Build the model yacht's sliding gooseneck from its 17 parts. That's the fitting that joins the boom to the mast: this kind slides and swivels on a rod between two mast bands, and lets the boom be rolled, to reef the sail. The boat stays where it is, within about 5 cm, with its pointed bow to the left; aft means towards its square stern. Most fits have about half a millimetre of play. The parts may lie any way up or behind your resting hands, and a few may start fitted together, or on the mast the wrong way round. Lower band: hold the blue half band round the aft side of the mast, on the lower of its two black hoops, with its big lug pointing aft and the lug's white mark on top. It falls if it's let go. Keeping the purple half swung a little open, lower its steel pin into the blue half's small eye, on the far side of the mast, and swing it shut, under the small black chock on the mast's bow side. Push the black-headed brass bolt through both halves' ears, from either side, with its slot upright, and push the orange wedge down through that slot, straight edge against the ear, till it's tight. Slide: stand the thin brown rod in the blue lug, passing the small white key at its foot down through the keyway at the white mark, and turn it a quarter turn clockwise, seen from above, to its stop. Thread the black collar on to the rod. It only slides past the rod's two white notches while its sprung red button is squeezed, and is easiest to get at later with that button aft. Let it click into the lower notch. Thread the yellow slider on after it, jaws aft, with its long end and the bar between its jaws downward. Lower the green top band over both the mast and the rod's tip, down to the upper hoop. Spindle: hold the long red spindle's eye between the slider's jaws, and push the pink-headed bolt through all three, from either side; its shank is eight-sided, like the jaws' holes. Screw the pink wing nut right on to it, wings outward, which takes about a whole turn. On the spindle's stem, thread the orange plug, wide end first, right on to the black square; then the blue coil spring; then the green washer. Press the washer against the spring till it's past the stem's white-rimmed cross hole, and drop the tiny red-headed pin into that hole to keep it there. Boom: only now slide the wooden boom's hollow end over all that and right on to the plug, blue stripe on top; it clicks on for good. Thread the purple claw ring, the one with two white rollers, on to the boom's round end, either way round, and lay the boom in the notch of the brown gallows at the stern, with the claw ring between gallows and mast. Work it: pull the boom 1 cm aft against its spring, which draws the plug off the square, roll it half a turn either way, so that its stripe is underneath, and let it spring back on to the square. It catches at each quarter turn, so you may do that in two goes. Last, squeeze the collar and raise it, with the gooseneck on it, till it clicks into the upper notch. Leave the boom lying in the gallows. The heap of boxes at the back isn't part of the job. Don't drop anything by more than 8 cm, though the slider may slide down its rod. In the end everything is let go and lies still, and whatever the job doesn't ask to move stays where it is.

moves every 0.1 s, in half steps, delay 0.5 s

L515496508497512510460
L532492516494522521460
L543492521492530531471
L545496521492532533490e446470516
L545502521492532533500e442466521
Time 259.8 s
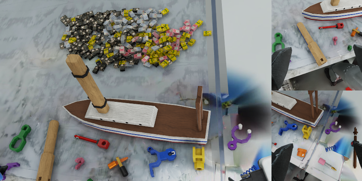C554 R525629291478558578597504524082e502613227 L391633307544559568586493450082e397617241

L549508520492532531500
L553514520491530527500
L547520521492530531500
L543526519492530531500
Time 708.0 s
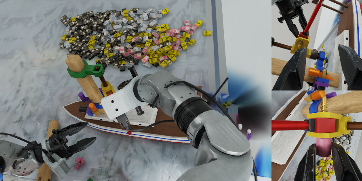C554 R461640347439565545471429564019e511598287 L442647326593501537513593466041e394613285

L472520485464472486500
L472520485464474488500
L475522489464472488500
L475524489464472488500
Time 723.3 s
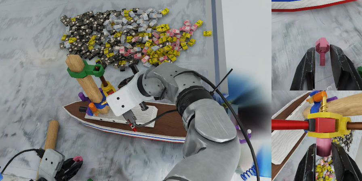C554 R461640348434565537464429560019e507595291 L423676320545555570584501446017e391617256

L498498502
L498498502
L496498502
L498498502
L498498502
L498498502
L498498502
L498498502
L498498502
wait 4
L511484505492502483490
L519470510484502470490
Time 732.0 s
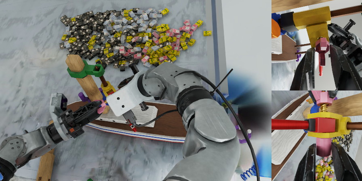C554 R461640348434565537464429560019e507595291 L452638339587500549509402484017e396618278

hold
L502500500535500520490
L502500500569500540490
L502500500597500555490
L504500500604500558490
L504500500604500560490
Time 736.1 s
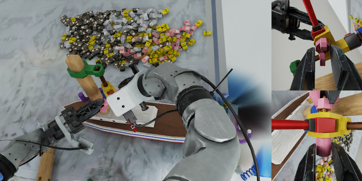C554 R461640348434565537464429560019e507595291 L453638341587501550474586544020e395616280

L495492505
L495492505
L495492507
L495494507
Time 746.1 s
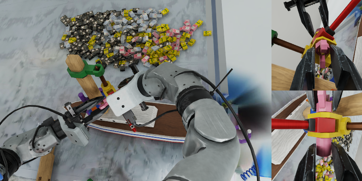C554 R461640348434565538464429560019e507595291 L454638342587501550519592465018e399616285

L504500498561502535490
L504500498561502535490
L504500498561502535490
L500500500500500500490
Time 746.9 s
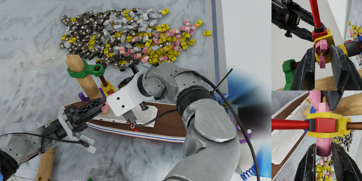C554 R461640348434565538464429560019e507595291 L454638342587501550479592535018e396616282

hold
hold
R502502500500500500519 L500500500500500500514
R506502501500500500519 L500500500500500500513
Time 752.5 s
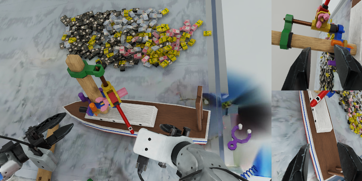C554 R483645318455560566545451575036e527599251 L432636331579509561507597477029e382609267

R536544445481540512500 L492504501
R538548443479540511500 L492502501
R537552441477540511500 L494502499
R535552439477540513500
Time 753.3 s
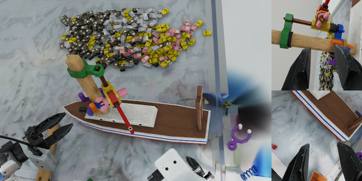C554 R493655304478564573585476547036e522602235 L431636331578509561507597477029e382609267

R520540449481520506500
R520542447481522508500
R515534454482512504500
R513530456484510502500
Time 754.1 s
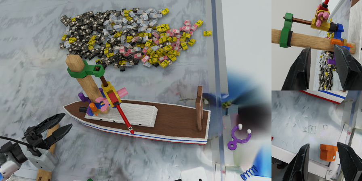C554 R501665295493572569599496514036e516604227 L431636331578509562507597477029e381609267

R505524459486504502500
R505524459486504502500
R505524459486504502500
R503522461486504500500
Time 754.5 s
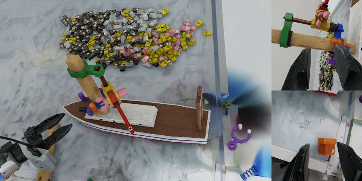C554 R503668293496573568600499507036e514604226 L431636331578509562507597477029e381609267

R502520464488500499500
R500518464488498499500
R500518464488496497500
R500516466488496497500
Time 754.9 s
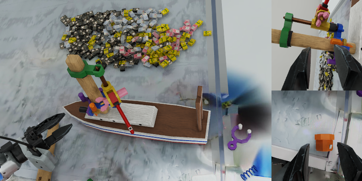C554 R504669291498574567600501502036e514604226 L431636331578509562507597477029e381609267

R498516466488496497500
R498516466488496497500
R498516466488496497500
R498516466488496499500
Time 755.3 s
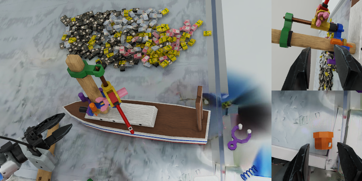C554 R505670291499575566600502500036e513605225 L431636331578509562507597477029e381609267

R498514466488496499500
R497512474492496499500
R497510478492496499500
R497510478494496499500
R497510478494498499500
R497510478494498499500
R497510478492498499500
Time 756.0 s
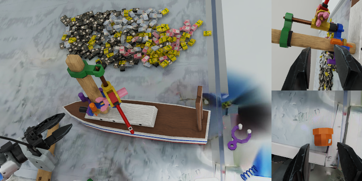C554 R505671289499576565600502500036e513604225 L431636331578509562507597477029e381609267

R499510478492496499500
R499510478492496499500
R499510478494496499500
R499510478494498499500
R500510480494498499500
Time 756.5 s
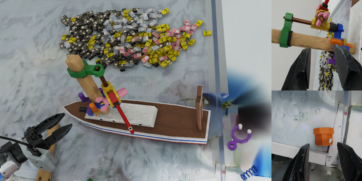C554 R505671289498576565600503499036e513604225 L430636331578509562507597477029e381609267

R498510480492498499500
R499510478492498499500
R499510478492498499500
R498508480494496499500
R498508482494496497500
R501510476494496497500
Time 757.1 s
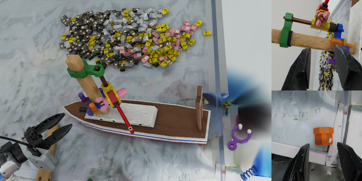C554 R505671289498576565600503500036e513604225 L430636331578509562507597477029e381609267

R500514470494498499500
R502516468494498499500
R500516470494496499500
R499512474494496499500
R497510476492496499500
R496508480492496499500
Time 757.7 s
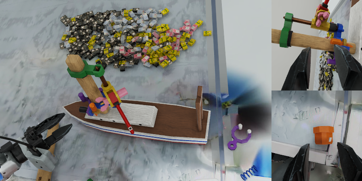C554 R505671289498576565600502500036e513604225 L430636331578509562507597477029e381609267

R496506484492496499500
R495502489494496499500
R495502491494498499500
R497502490494498499500
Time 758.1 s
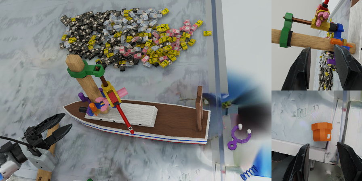C554 R505672288499576565600502499036e513604224 L430636331578509562507597477029e381609267

R498504486494498499500
R498506484494496499500
R498506484494496499500
R498508484494496499500
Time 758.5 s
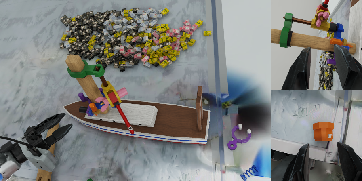C554 R505672288498576564600502500036e513604224 L430636331578509562507597477029e381609267

R498508482494498499500
R500508482494498499500
R498508482494498499500
R498506484494498499500
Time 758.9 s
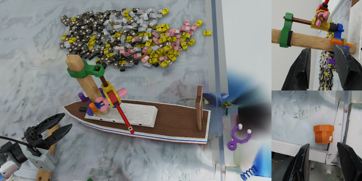C554 R505671288498576564600502500036e513604225 L430636331578509562507597477029e381609267

R498506484494498499500
R498506482494496499500
R498506484494496499500
R498508484494496499500
R500508484494498499500
R500508482494498499500
R500508482494498499500
R498508482494498499500
R498508484494498499500
R498508482494496499500
R498508482494496499500
R498508482494496499500
R500508482494498499500
R500508482494498499500
R500508482494498499500
R500506484494496499500
R500506484494496499500
R498506486
R498506486
R499506488
R499504488
R499506488
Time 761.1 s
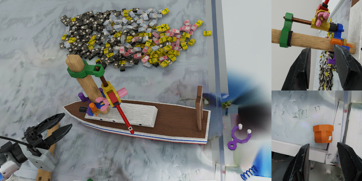C554 R505671288499577564600502500036e513604225 L430636331578509562507597477029e381609267

R499506488
R499506488
R499506488
R499506488
R499504488
R499504490
R499502492
R500502496
R500500496
hold
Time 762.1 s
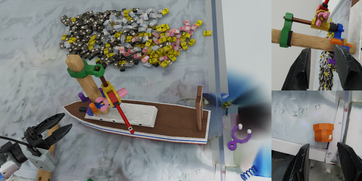C554 R505671288498577563600502501036e513604225 L430636331578509562507597477029e381609267

R500504500500500500506
R500508502500500500506
R500510504
R499508508
R499508510
R501510508
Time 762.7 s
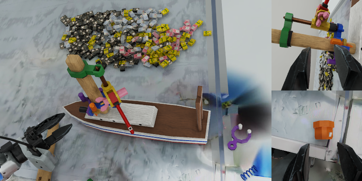C554 R505672287498578562600502501037e513604224 L430636331578509562507597477029e381609267

R501510506500498498500
R500508504
R498506504
R501508506
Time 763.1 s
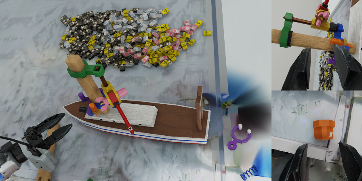C554 R505673288498578562600502500042e513605225 L430636331578509562507597477029e381609267

R499508508
R499508510
R499508508
R501508508
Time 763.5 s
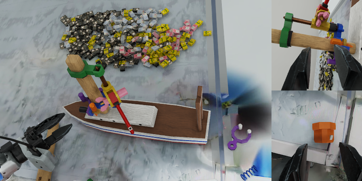C554 R505675289498578562600502501042e512606227 L430636331578509562507597477029e381609267

R501510506
R499510508
R499508510
R499508510
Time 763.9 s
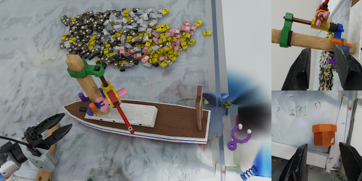C554 R505676290498578562600502501042e512607228 L430636331578509562507597477029e381609267

R499508508
R499510508
R499508508
R501506506
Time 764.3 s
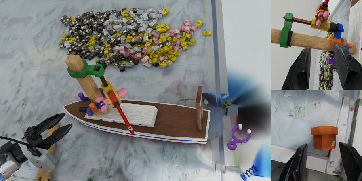C554 R505678291498578562600502501042e512609229 L430636331578509562507597477029e381609267

R500502504
hold
hold
hold
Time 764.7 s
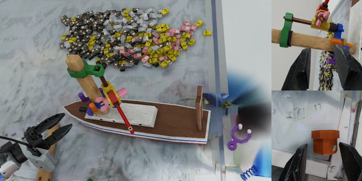C554 R505679293498578562600502501042e511610231 L430636331578509562507597477029e381609267

hold
R499498506
R501498508
R501500506
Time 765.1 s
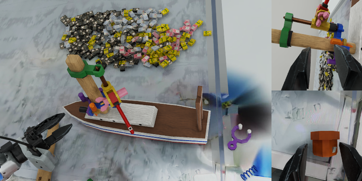C554 R505680293498579562600502501042e511610231 L430636331578509562507597477029e381609267

hold
hold
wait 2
R502500500500500500460
R502500500502500500460
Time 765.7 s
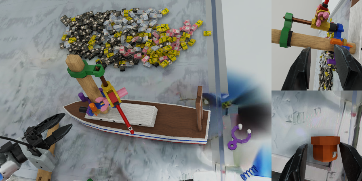C554 R505679294498578563600501502042e511611232 L430636331578509562507597477029e381609267

R502500500502500500465
R502500500500500498465
R502500500500500498465
hold
hold
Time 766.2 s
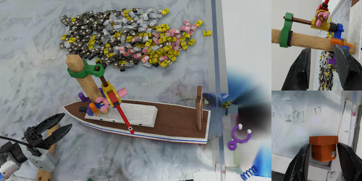C554 R505679294498578562600502502036e511611232 L430636331578509562507597477029e381609267

hold
hold
R500500500500500500514
R500500500500500500510
R500500500500500500508
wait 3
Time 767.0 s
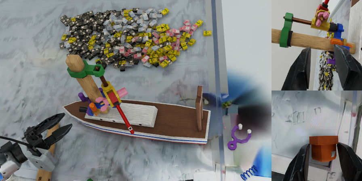C554 R505679294498578563600501502036e511611232 L430636331578509562507597477029e381609267

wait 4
R501488488
R499478476
R500468470498500500500
R501466472
R501464472
R498464470
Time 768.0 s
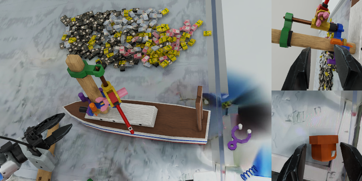C554 R505679294498578563600501502045e511610231 L430636331578509562507597477029e381609267

R498476482
R500488496
R500496500
hold
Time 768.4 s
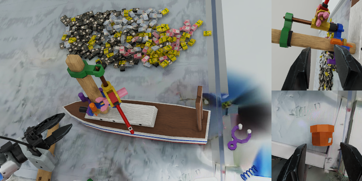C554 R505675289498578562600500503045e513607227 L430636331578509562507597477029e381609267

hold
hold
hold
R500500502498500500510
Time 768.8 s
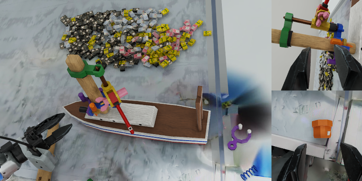C554 R505671286498578562600501503045e513603224 L430636331578509562507597477029e381609267

R499498506498500500510
R499496510500498500507
R499494512
R500494514
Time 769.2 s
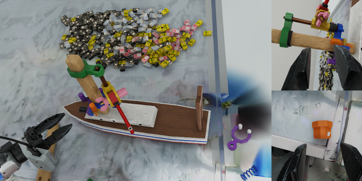C554 R505671287498578563600501503045e513603224 L430636331578509562507597477029e381609267

R498496514
R497496510
R499498506
R500498504
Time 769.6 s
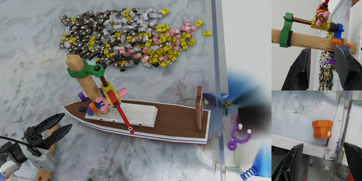C554 R505671287498579562600501503054e514603224 L430636331578509562507597477029e381609267

hold
hold
hold
hold
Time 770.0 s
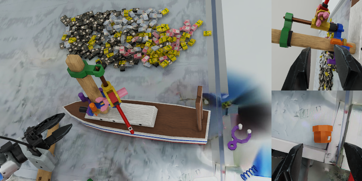C554 R505670288497579562600501503054e514604225 L430636331578509562507597477029e381609267

R501502506
R499504508
R499508510
R499510506498498500500
R498512504
R498512504
R499512506
